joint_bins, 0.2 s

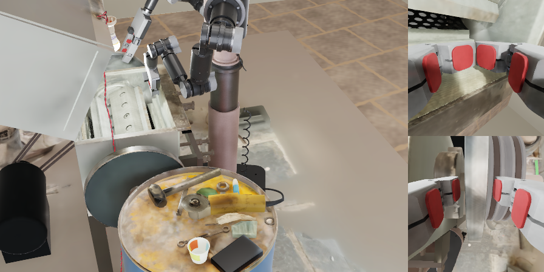R joints -67 85 -143 105 5 -90 -145, 541 -229 80, 47 17 -87, 34 -94 0, 62. L joints -97 -104 147 -99 -9 78 -82, 360 -32 28, 15 -58 -80, 32 -74 59, 0. Torso joints 206. Base. Head 24 60. Camera -99 2079 1378, 8 -79 -61, -100 -10 0

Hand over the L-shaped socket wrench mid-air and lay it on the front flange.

140 128 125 115 138 133 131 147 128 128 128 128 128 128 128 0 128 128 128 128 128 128
